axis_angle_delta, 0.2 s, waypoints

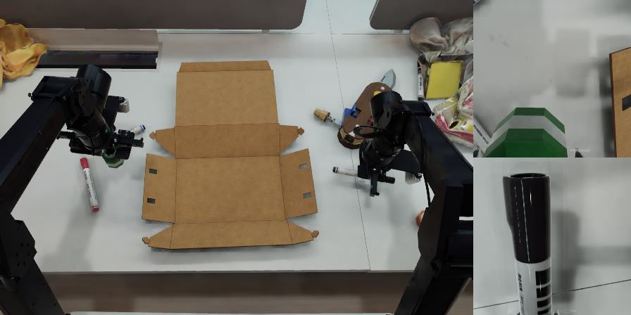R 377 -310 36, -1 1 -100, -98 20 1, 14. L 385 262 107, 10 0 -99, -12 -99 -1, 40. Camera -2 -2 848, 46 -1 -89, 1 -100 1

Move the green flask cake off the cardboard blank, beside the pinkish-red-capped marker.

right position: 0.4 0.3 -0.2; rotation: -0.10 -0.02 -0.99 5.0; gripper: 0.0
left position: 0.7 2.8 -0.1; rotation: -0.19 -0.03 0.98 1.9; gripper: 2.5
